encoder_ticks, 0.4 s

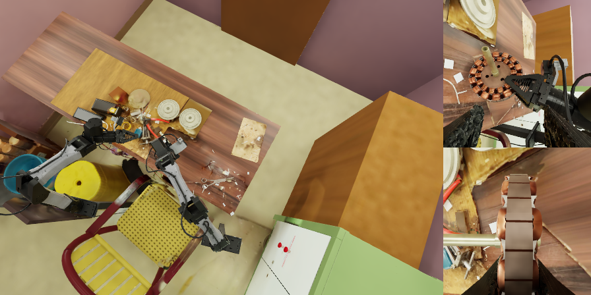R joints 45 134 125 -54 10 81, 415 -31 109, 44 19 -88, -53 -74 -42, 24. L joints -21 102 76 -8 42 -50, 417 132 211, 34 -84 -41, -11 -47 88, 55. Camera 202 -363 1273, 24 5 -97, 23 -97 0
2560,3571,3465,1434,2165,2975,24,1812,3207,2918,1961,2521,1476,55

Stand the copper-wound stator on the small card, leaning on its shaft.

2557,3527,3458,1448,2165,2966,0,1812,3207,2918,1961,2521,1476,55
